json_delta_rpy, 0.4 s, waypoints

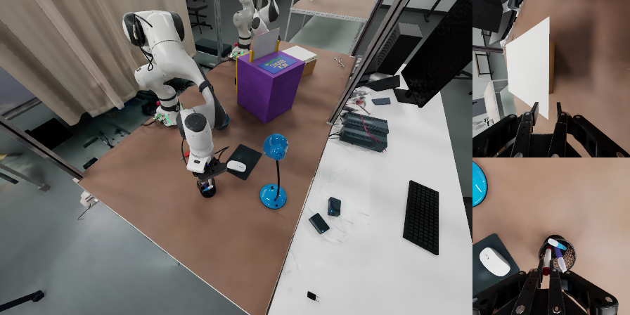R 532 -853 144, -3 0 -100, -49 -87 1, 14. L 369 367 209, 28 64 -72, -28 -66 -70, 37. Camera 856 -1144 861, -29 51 -81, 87 49 -1

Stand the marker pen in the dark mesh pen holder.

{"right": {"position": {"x": -0.8, "y": 1.2, "z": -7.8}, "rotation": {"roll": 0.1, "pitch": -1.6, "yaw": 0.5}, "grip": 0.00}, "left": {"position": {"x": -0.1, "y": 0.1, "z": -0.1}, "rotation": {"roll": -0.1, "pitch": -0.1, "yaw": 0.0}, "grip": 0.40}}
